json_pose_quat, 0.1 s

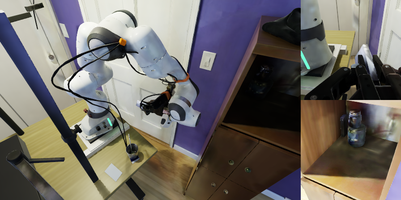R 169 198 194, -96 -15 -24, -15 99 -4, 20. Camera 661 -224 811, -53 52 -67, 70 71 0
{"arm": {"position": [0.169, 0.198, 0.194], "rotation": [0.612, 0.047, -0.787, 0.062], "gripper": 0.020}}

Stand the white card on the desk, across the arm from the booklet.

{"arm": {"position": [0.122, 0.188, 0.185], "rotation": [0.593, 0.107, -0.794, 0.082]}}
